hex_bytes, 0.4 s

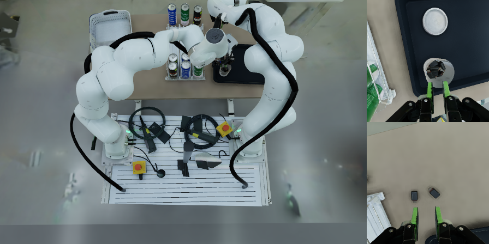R 224 1079 895, 0 100 0, 98 0 -22, 27. L 226 1033 594, 28 95 16, 96 -26 -14, 19. Camera 1151, 0 97 24, 100 0 0

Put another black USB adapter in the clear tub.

800800800800800800ACF8666FB55980378CA0DC64
